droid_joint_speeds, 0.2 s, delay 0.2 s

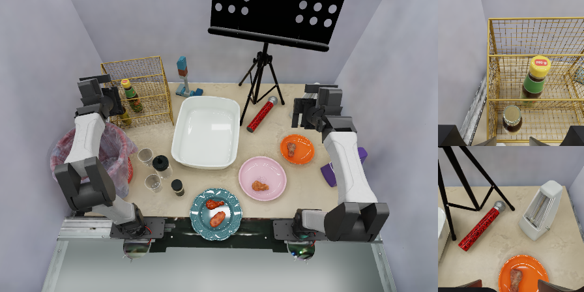R joints -1 73 71 -40 -1 0, 341 -308 230, 75 1 -67, 0 -100 -1, 74. L joints 16 89 74 -22 4 3, 421 416 196, 78 15 -60, 19 -98 0, 44. Camera -169 -5 954, 49 1 -87, 1 -100 0

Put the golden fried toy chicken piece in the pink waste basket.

[0.00, 0.00, 0.00, 0.00, 0.00, 0.00, 0.00, -0.26, -0.09, 0.13, -0.34, -0.04, 0.07, 0.39]
